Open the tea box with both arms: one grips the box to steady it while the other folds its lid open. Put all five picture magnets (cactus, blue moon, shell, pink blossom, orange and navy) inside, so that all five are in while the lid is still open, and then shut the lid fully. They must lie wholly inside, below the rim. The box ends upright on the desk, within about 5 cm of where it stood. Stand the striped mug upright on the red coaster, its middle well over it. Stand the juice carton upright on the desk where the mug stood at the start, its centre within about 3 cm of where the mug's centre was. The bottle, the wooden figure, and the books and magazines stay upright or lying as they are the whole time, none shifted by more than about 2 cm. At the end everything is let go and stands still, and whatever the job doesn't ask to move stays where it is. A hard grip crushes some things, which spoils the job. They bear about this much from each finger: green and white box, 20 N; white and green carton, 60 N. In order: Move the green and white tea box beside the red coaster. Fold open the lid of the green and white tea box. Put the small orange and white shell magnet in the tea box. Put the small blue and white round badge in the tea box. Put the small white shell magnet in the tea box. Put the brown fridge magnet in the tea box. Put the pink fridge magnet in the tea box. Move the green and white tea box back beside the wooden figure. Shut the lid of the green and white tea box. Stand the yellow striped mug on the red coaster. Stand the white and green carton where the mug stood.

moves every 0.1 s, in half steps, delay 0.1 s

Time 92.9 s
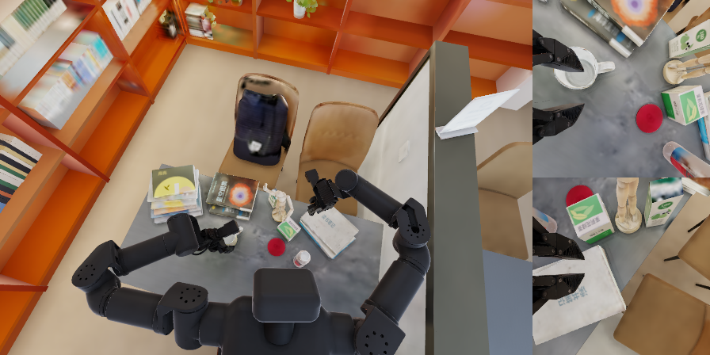C566 R559782334500600500594500533023e607689285 L463791302532594514541499409050e381702256

L500500500502500501492
L503498503502500501492
L499500502500500500492
L502498501500500500492
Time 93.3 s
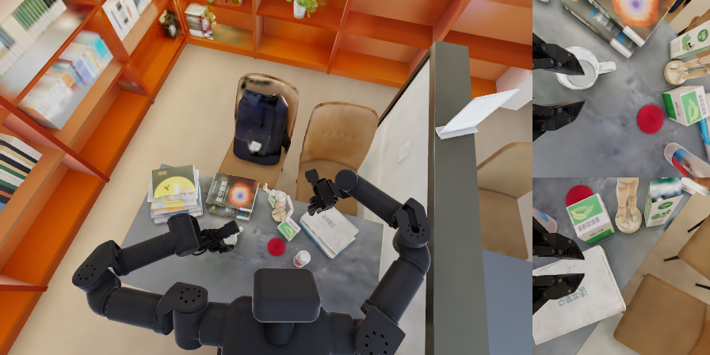C566 R559782334500600500594500533023e607689285 L463791301532594513541499409040e381702256

L497500503502498501492
L500500500500500500494
hold
hold
